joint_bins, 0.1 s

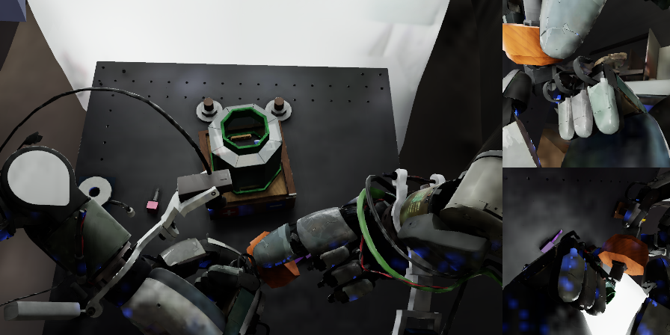R joints -1 -56 45 -5 -68 52, 336 -48 162, 33 92 -23, -26 32 91, 55, tips 39 111 69, 42 30 76, 23 74 2, 36 73 -13, 47 71 -29. L joints 17 -62 61 112 -76 57, 314 -11 145, 31 -44 -84, -85 -52 -3, 24, tips 34 -96 76, 32 -43 79, 25 -73 17, 41 -70 5, 56 -67 -8. Camera 165 -14 701, 46 -1 -89, -2 -100 0

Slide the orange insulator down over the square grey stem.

127 127 127 127 129 130 28 128 128 128 128 128 128 128 128 128 128 128 128 128 128 128 128 128 128 128 128 128 0 128 128 128 128 128 128 128 128 128 128 128 128 128 128 128
